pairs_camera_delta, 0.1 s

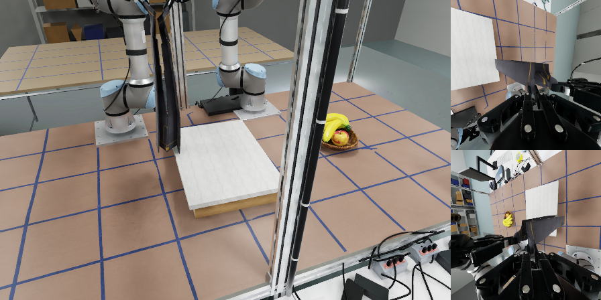R -263 -480 1017, 55 59 59, -79 60 13, 12. L -191 -479 1039, -54 78 32, -79 -34 -51, 11. Camera 815, 0 -83 -55

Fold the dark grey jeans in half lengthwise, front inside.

R: position x=+0 y=+1 z=-1 rotation rx=+0.1 ry=+0.1 rz=+0.0 grip=-11 | L: position x=+0 y=+0 z=+0 grip=-11
